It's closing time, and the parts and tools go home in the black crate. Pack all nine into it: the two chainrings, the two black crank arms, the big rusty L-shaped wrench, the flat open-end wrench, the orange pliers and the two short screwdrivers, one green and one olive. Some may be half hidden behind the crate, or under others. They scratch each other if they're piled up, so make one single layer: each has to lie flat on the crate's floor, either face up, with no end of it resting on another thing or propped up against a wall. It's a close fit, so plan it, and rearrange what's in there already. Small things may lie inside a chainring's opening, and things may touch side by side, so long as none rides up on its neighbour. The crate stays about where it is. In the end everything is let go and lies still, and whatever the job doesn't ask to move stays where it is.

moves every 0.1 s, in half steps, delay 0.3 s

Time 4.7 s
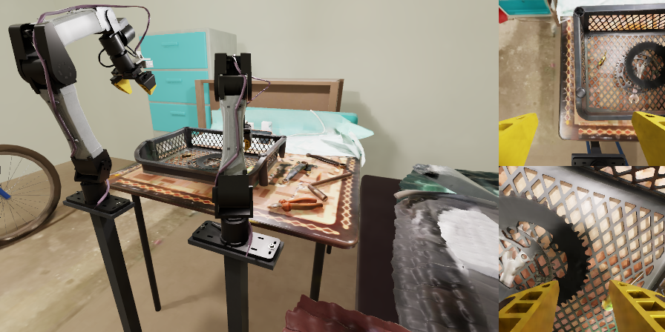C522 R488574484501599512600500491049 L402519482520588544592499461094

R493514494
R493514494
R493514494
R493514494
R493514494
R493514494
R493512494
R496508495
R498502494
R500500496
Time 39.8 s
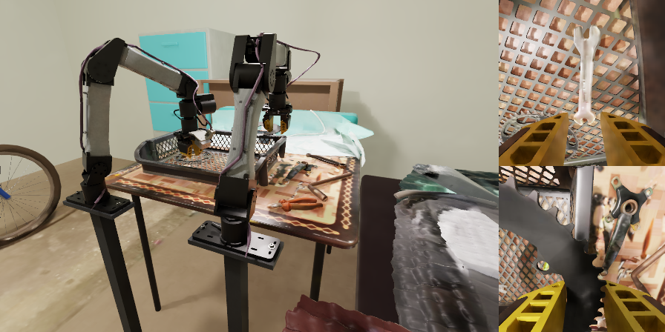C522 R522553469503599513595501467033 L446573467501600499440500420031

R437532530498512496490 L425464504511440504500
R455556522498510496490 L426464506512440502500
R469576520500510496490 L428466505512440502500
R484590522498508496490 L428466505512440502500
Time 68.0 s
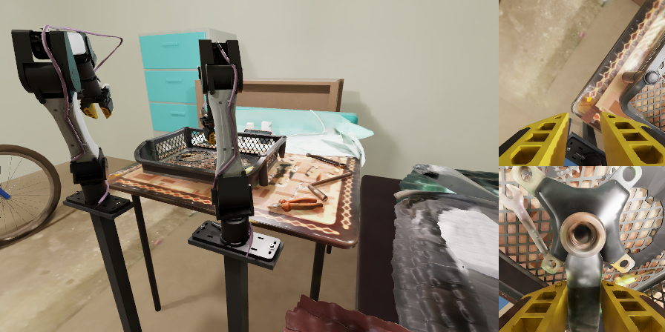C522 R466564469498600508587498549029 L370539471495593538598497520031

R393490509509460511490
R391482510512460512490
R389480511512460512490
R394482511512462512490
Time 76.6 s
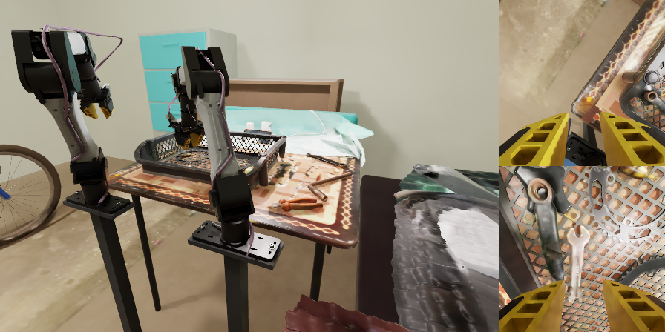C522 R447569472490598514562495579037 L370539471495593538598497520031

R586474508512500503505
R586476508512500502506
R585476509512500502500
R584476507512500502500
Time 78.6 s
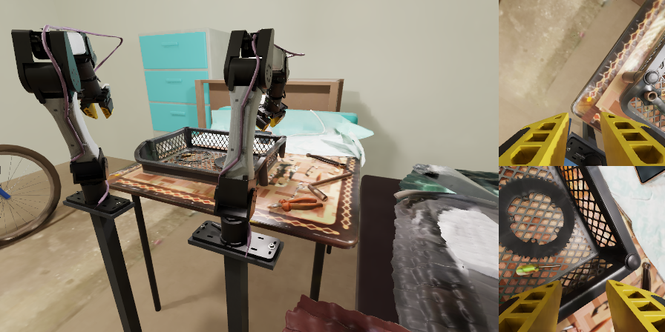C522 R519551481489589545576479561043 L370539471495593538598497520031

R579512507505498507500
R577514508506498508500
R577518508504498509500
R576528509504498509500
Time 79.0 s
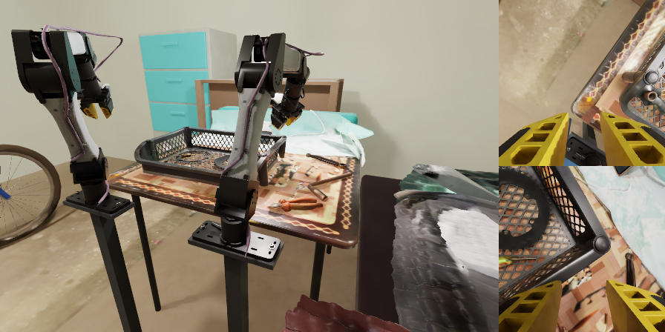C522 R534551483489586549579477557043 L370539471495593538598497520031

R573538508504498509500
R570548505504500509500
R570552507506500508500
R575550511508500508500
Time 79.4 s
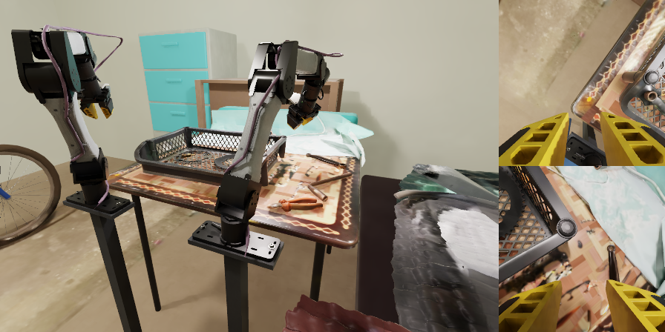C522 R550553485489584553581477554043 L370539471495593538598497520031

R578546514509498507500
R579546516509498507500
R575548513510500509500
R568550510508500509500
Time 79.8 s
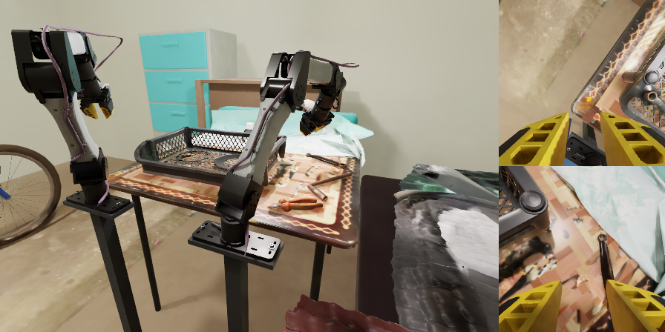C522 R561559486488582556583477551043 L370539471495593538598497520031

R557550506505498511500
R543546503504498509500
R526548500502496510500
R511550495498496512500
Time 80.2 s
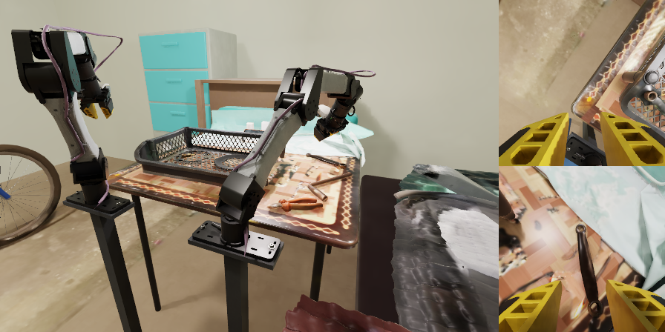C522 R574564488489578561584475547043 L370539471495593538598497520031

R508544499499496509500
R507544497499498507500
R505540496499498507500
R505542496497498508500
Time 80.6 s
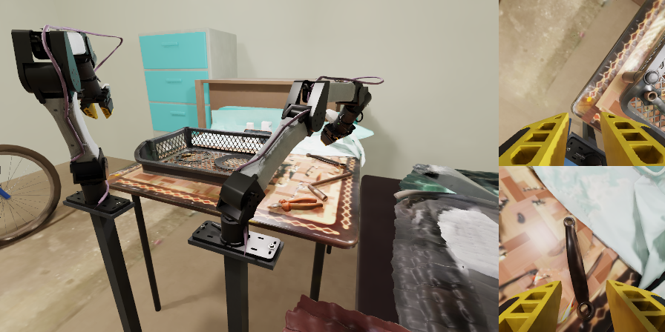C522 R579569489488577563585475547043 L370539471495593538598497520031

R502548495495496509500
R502552495495496509500
R501548491495498509500
R498538490495498509500
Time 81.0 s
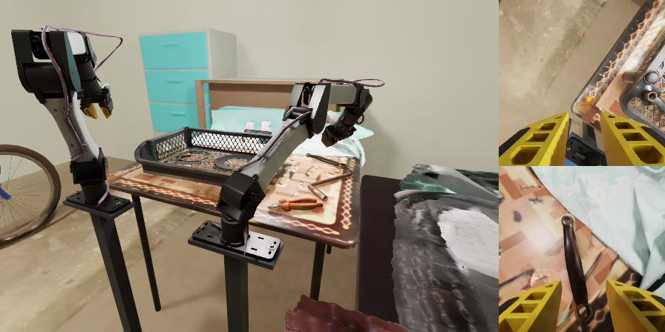C522 R580570489488576563585475547043 L370539471495593538598497520031

R498532490497498508500
R498530490497498508500
R498532490497498508500
R497530493497498508500
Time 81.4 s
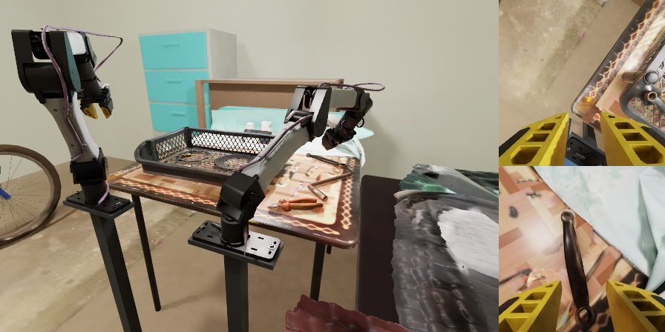C522 R580573489487577563585476547043 L370539471495593538598497520031

R497530493497498508500
R497530493496498506500
R497530493496498506500
R497530493496498506500
R497530493496498506500
R497530493496498506500
R497530493496498506500
R497526493496498506500
R498518494
R498508496
R497502497
hold
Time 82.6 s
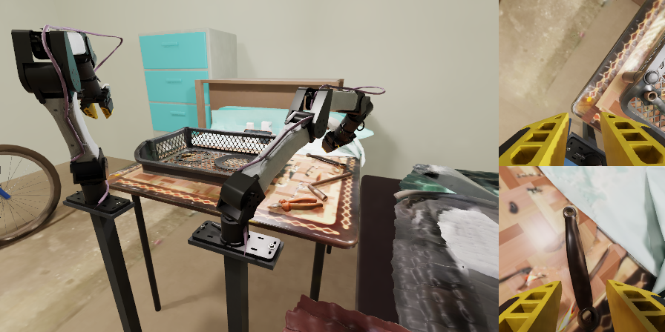C522 R580576489485578561585479548043 L370539471495593538598497520031

hold
hold
hold
hold
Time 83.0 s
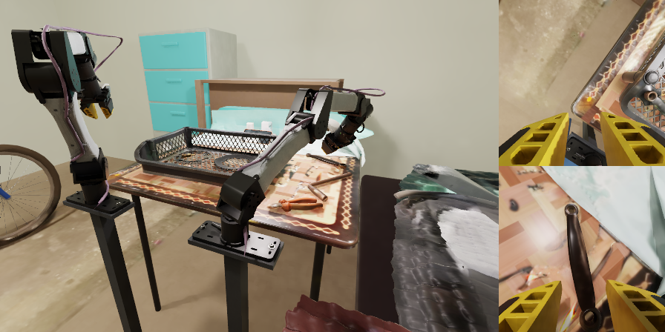C522 R580577488484578561585479548043 L370539471495593538598497520031

hold
R502496499
R503496501
hold
hold
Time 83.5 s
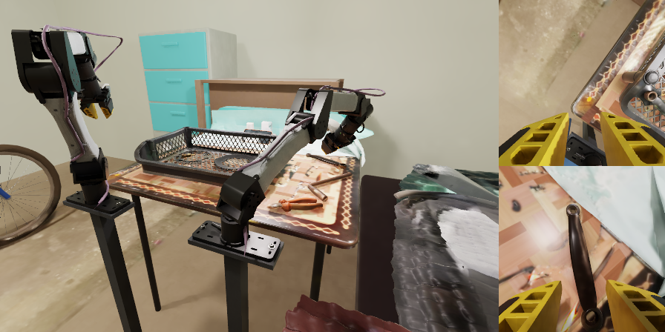C522 R580576488484578561585480549044 L370539471495593538598497520031

hold
R500504500
hold
hold
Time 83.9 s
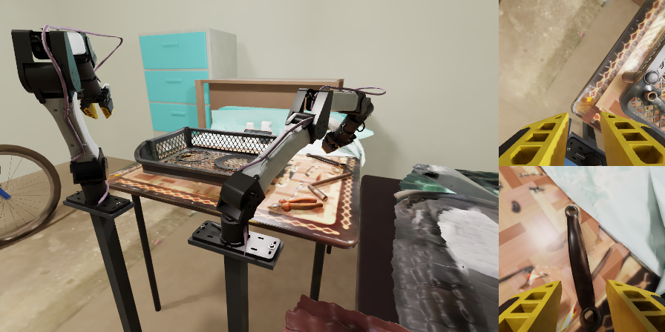C522 R580576488484577561585480548044 L370539471495593538598497520031

hold
R499514509
R499528518
R498538525
R496540530
R497532529
R495524535
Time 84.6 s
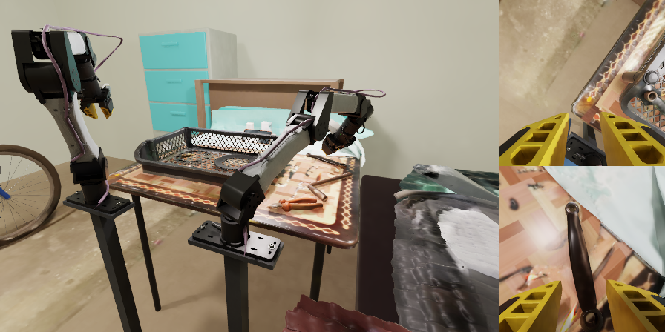C522 R580580489483578560585481549044 L370539471495593538598497520031

R494510531
R494510527
R495512518
R496512515
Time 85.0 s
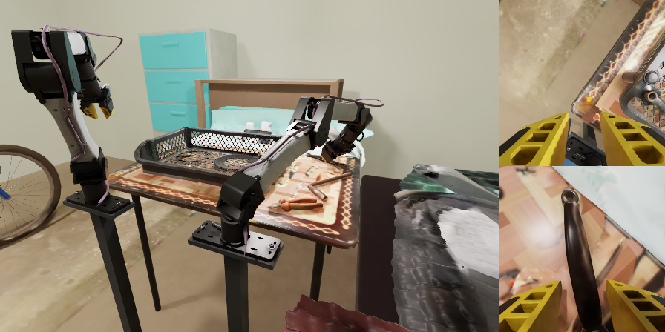C522 R580586491483578561585481549044 L370539471495593538598497520031

R494520511
R493520509
R492520508
R491518508
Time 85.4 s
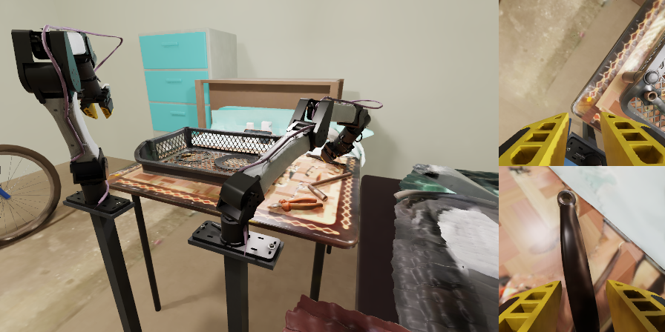C522 R581587492484577562585479548044 L370539471495593538598497520031

R493514509
R493508509
R493510509
R491510508
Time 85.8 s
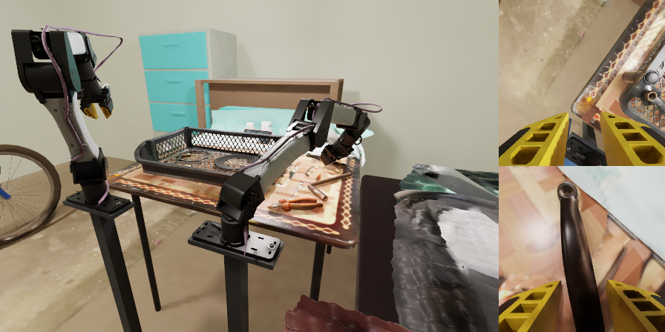C522 R581589492483577561585480548044 L370539471495593538598497520031

R490510507
R489510505
R489510505
R490510502
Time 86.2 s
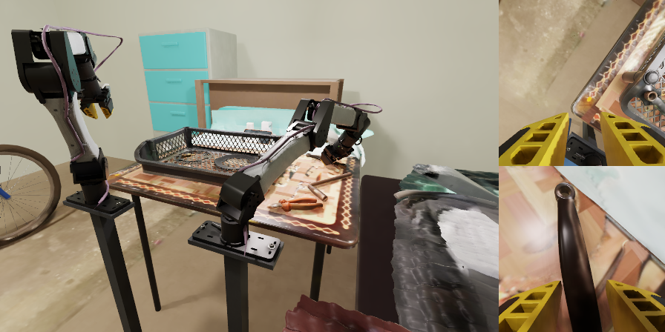C522 R581590493484576562585479548044 L370539471495593538598497520031

R490510502
R490510502
R490510502
R490510502
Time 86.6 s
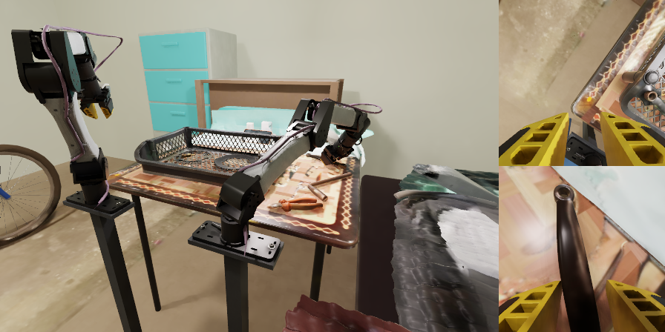C522 R581589493484576563585478548044 L370539471495593538598497520031

R490510502
R490510502
R490510502
R490510502
R483510496493500505496
R477510492491500508500
R479510492491500508500
R476508489489498509494
R472508486490498511494
R473508488490496511500
R475506487491496510495
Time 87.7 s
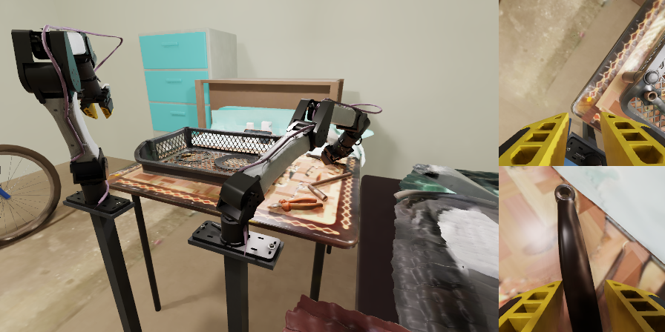C522 R580590492482577562586481548038 L370539471495593538598497520031

R472506486492496512495
R474506490493496509500
R477504492495496509500
R480504493496496506469
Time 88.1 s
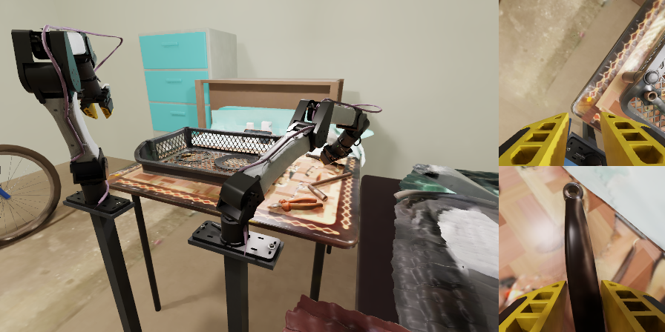C522 R578590491479578559586486549031 L370539471495593538598497520031

R480502493496496506468
R481504495496496506473
R480504493496496506473
R482502495496496506473
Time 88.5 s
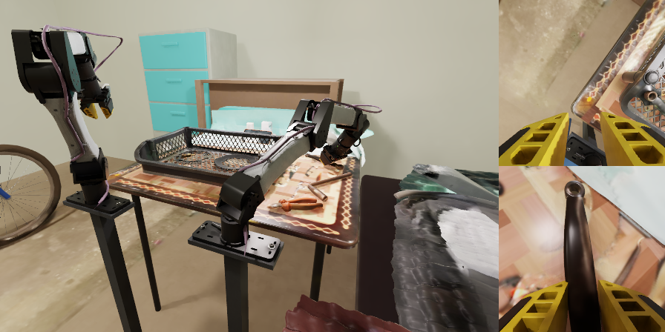C522 R578590490479578559586486549027 L370539471495593538598497520031

R482502495496496506490
R482502495498496505490
R483502496498496505490
R483504496498496505490
R482504495496496506490
R482504495496496506490
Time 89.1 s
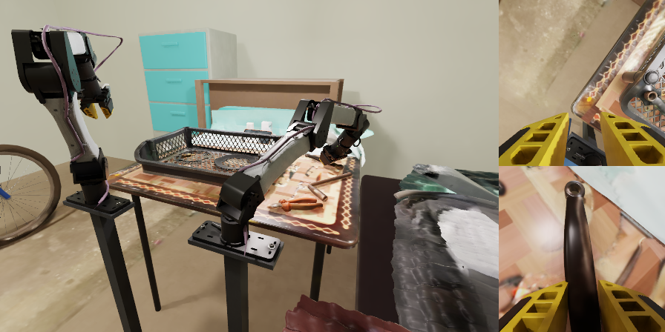C522 R578590490478578558586487550027 L370539471495593538598497520031

R483502496498496505490
R483502496498496505490
R483502496498496505490
R483502496498496505490
R483502496498496505490
R483502496498496505490
R483504496498496505490
R483494496500498504490
R483484496
R483462496503500501490
R486440497
R478410494504504500490
R475378493504508498490
R460346487502516495490
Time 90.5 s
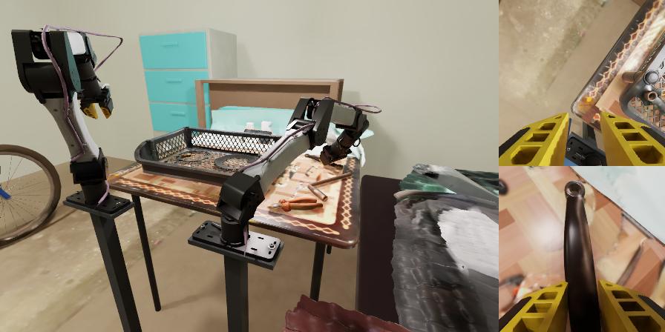C522 R576590489477579558586488550027 L370539471495593538598497520031

R474350500509514490490
R465336495510520487490
R460330493510526487490
R447328477504534489490
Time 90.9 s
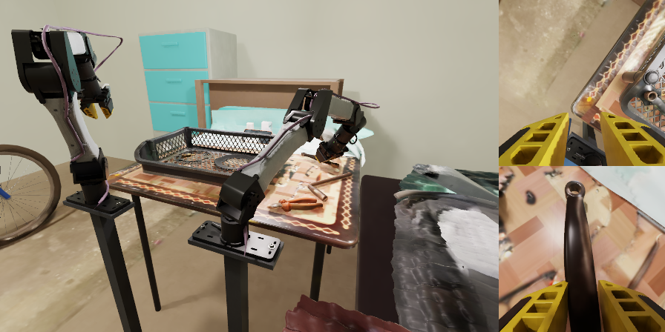C522 R569580485476581553589495546027 L370539471495593538598497520031

R466354491508526488490
R465362489510528487490
R462380482506532489490
R447406468501538491490
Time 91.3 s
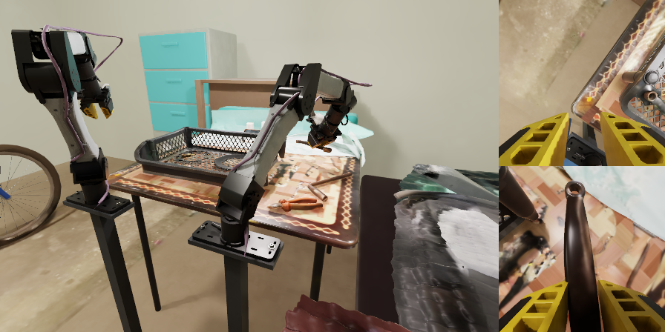C522 R560563482484583553593495536027 L370539471495593538598497520031

R440408472504540489490
R438416472509542485490
R445422478513544484490
R452428479516548482490
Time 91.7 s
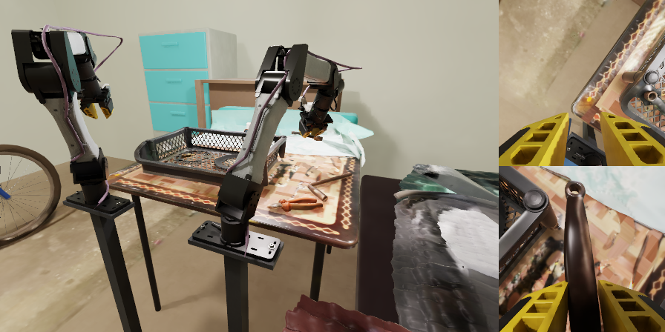C522 R550558476489587548597499524027 L370539471495593538598497520031

R456432484518548481490
R458436483520550481490
R458436483521550482490
R458436483523552482490
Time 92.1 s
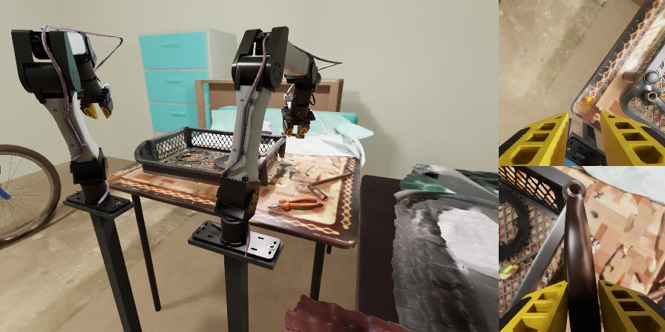C522 R536556469499590544600497508027 L370539471495593538598497520031

R458438483525552483490
R458440483527552482490
R458444483529554481490
R458446483530554483490
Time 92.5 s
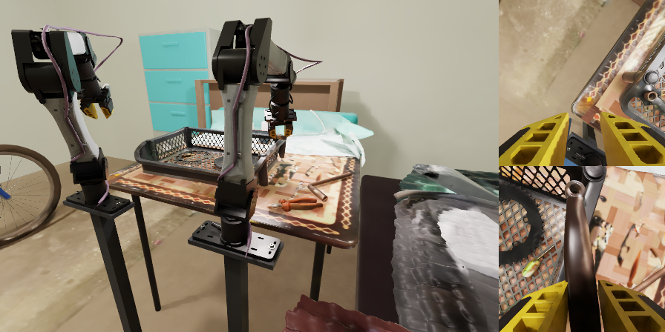C522 R523556463511591541599493490027 L370539471495593538598497520031

R460448483531556482490
R459450481532556484490
R459452476532556484490
R462462473532556484490
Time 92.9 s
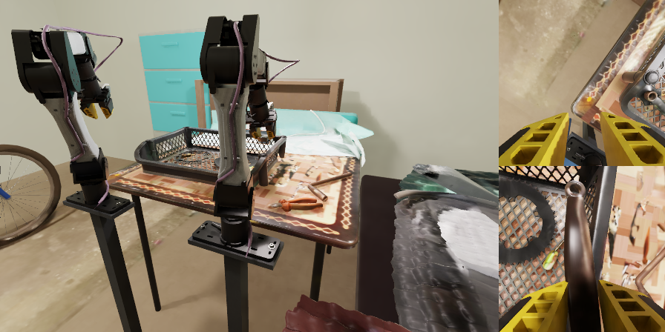C522 R510556457522589539596488473027 L370539471495593538598497520031

R463468470534558483490
R474488474532554484490
R485504480532550484490
R504520489531542487490
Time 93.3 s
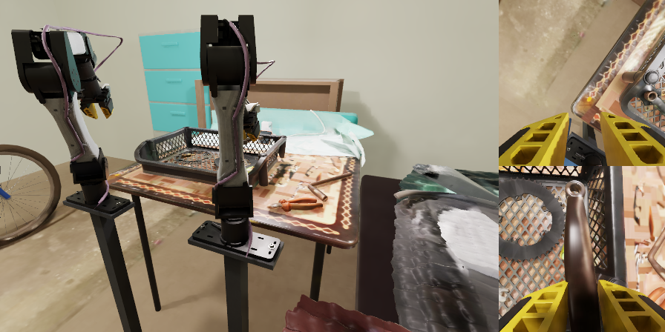C522 R498557452533587537589485456027 L370539471495593538598497520031

R514524498529534487490
R518516512529528487490
R517506523529520487490
R517496530530516489490
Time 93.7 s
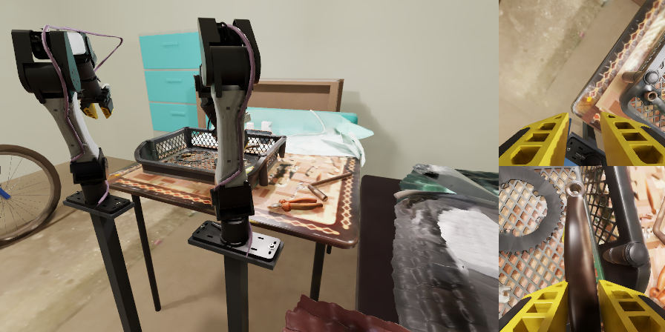C522 R493565445542585533580483443027 L370539471495593538598497520031

R518492527528512488490
R518488527526510489490
R518484527523510488490
R518482527523508488490
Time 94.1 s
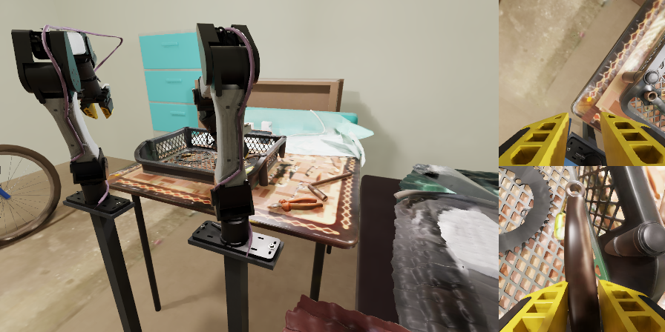C522 R493572444544584533577484438027 L370539471495593538598497520031

R519484524523508488490
R520486522521508489490
R520484522520508487490
R520476526521508489490
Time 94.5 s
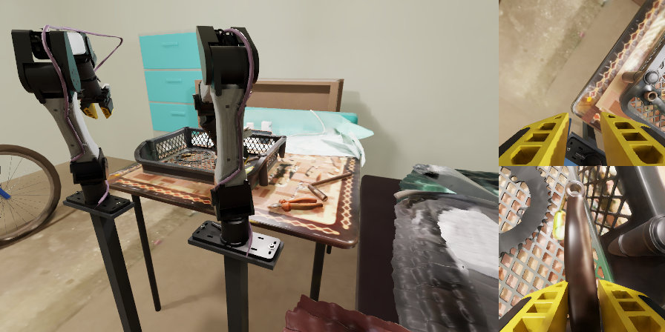C522 R493575444544583533576485437027 L370539471495593538598497520031

R520472526521508489490
R519470524521506489490
R520470522519506488490
R520470522519508488490
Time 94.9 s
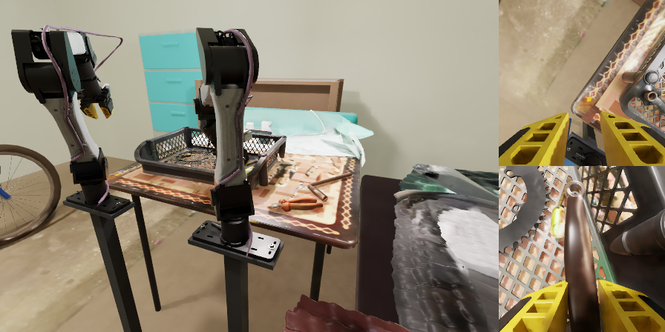C522 R493576444544583534576485437027 L370539471495593538598497520031

R520470522519508488490
R520470522519508488490
R520470522519508488490
R519470520519508488490
R519472518517506488490
R516476513513504490490
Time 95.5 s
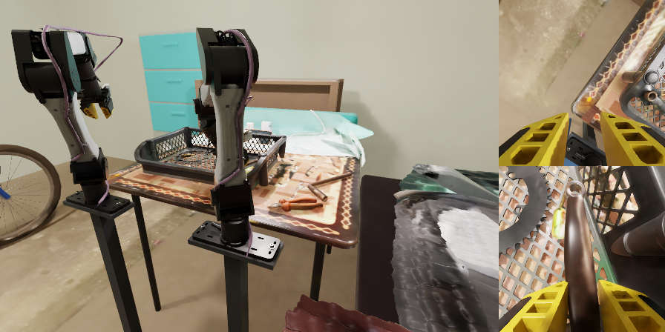C522 R493576445545582535576486437027 L370539471495593538598497520031

R514478512511504491490
R515480509509504492490
R514480507509504492490
R512480508509504492490
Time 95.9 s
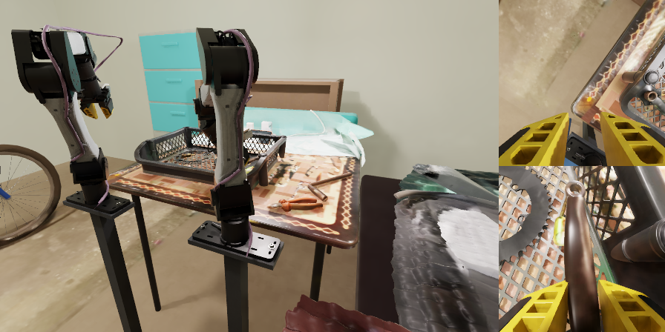C522 R494575446547580537575486435027 L370539471495593538598497520031

R512480508509504492490
R512480508508504492490
R512480508508504494490
R512480508508504494490
R512480508508504492490
R510480509508502494490
R510482509508502494490
R512482508508502492490
R510480509508502492490
R509482507508502492490
R519482518508502492490
R525482528508502492490
R526490530508500492490
R526496530508500494490
R519506524508500494490
R516518517508500494490
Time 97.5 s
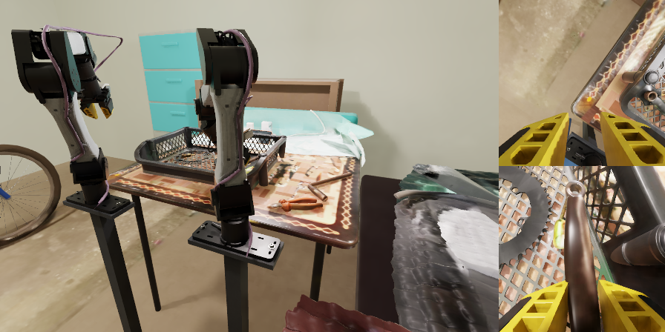C522 R496576447548580537574486435027 L370539471495593538598497520031

R513530510507500495490
R512530508507500495490
R510514513509500496490
R509508516509500496490
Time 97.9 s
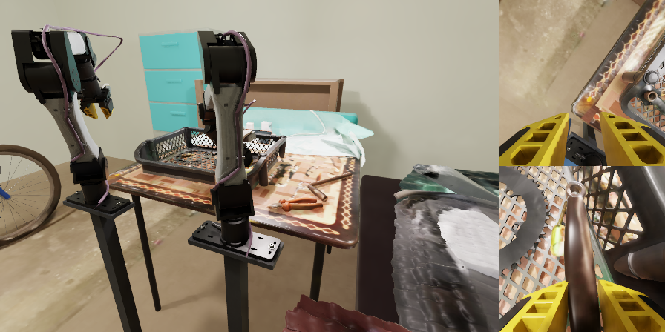C522 R497580448548579537575485435027 L370539471495593538598497520031

R507506517510502498490
R508506514509502496490
R508508509507502497490
R508506508507502497490
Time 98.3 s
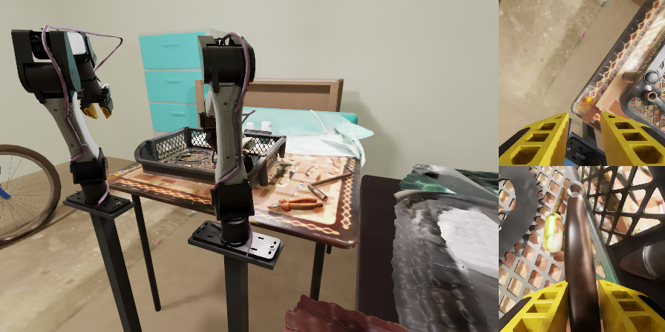C522 R497584448548579538575486435027 L370539471495593538598497520031

R508504509507502497490
R508504509507502497490
R506504508507502497490
R507502506505502496490
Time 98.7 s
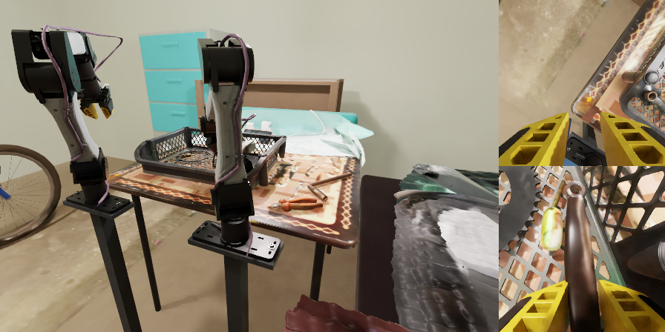C522 R497587448548579538575486435027 L370539471495593538598497520031

R508502503
R507502501
R506500499
R506500499
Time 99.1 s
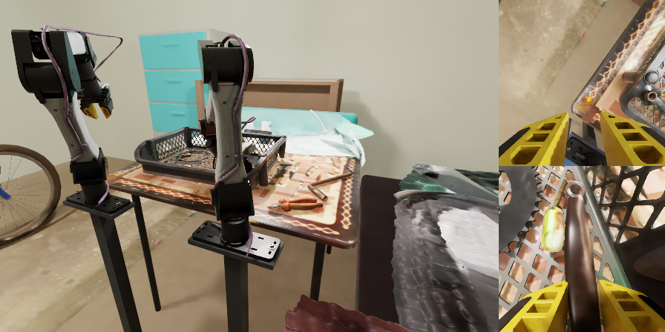C522 R497588449548578540575487435027 L370539471495593538598497520031

R508500499
R508500499
R506500499
R506500498
R506500499
R508500499
R508500499
R506500498
R506500498
R506500498
R511498495
R517494493
R514494492
R512496493
R512496493501504497514
R512496493501504497508
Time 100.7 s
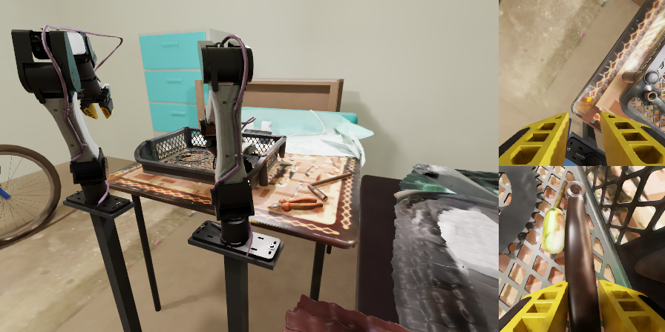C522 R497588449548578540575487435027 L370539471495593538598497520031

R512496493501502497506
R513496490
R509496492
R509496492
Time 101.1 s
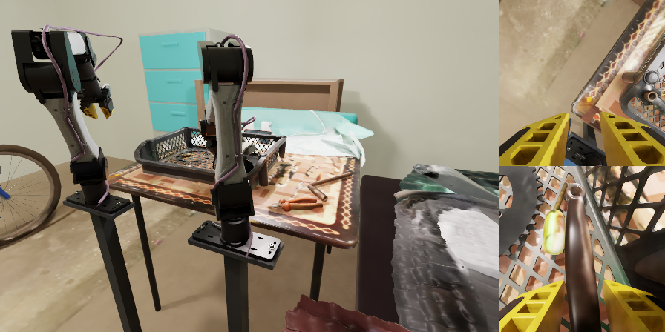C522 R498588449549577541575488435035 L370539471495593538598497520031

R509496492
R507472491
R505448491
R492406491
R477376497
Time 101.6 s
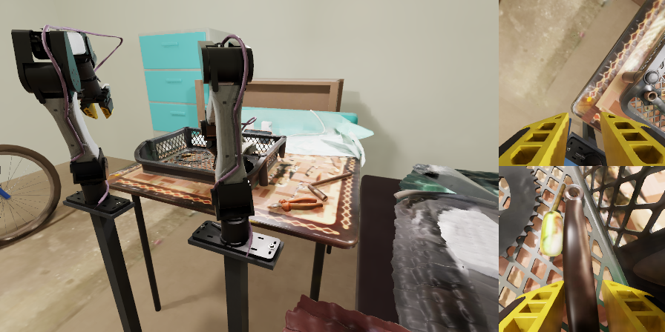C522 R498588449549577541574488434035 L370539471495593538598497520031

R481352495
R488348483
R521382452489510505500
R543416429485516515500
